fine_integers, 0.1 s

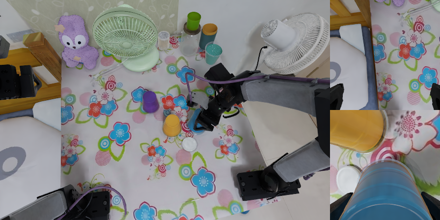R 233 -125 57, -8 43 -90, 80 -51 -31, 68. L 280 360 324, 49 2 -87, 0 -100 -2, 90. Camera -7 35 715, 42 -5 -91, -12 -99 0
23337,-12491,5680,-24040,-12377,-1797,6780,28002,36010,32390,-30192,38,-7828,8960

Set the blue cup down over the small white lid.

23045,-12112,6168,-23592,-12473,-1750,6458,28004,36007,32394,-30193,38,-7831,8960
